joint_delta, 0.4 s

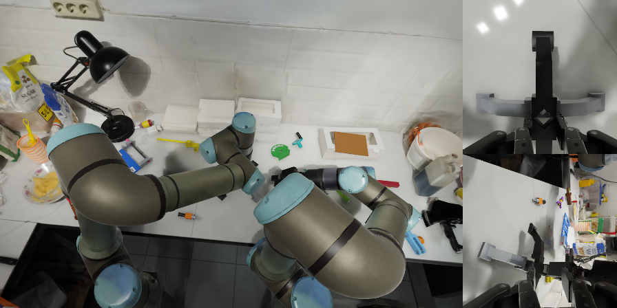R joints 45 -92 129 -78 -43 -57, 391 -190 170, 15 88 -44, 7 44 90, 34. L joints 42 -73 107 -125 -90 -9, 463 -58 93, 0 0 -100, 63 78 0, 31. Camera -96 -38 1053, 56 2 -83, 6 -100 2

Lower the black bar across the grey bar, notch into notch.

R500500500500500500499 L499504502493500499470
